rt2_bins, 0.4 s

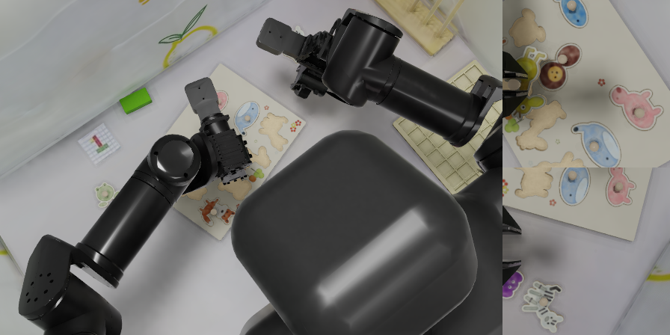R 347 -224 62, 21 12 -97, 52 -85 0, 27. L 294 -6 63, 1 1 -100, -25 -97 -1, 11. Camera 115 66 1236, 13 -9 -99, -59 -81 0

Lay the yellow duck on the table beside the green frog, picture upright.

0 128 151 130 130 125 139 189 132 150 129 129 127 187 255
